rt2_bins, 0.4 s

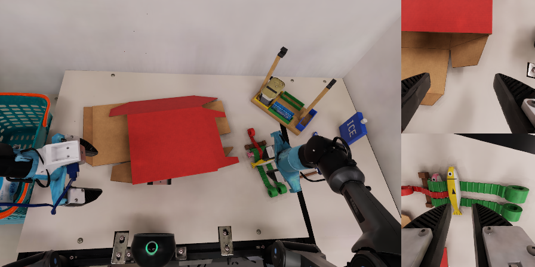R 248 -291 51, 25 10 -96, -93 -26 -27, 30. L 221 200 89, 16 -59 -79, -98 -19 -5, 92. Camera 2 -1 711, 47 -12 -88, -5 -99 10

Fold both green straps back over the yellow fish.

0 115 123 141 87 117 240 73 128 128 128 128 128 128 0
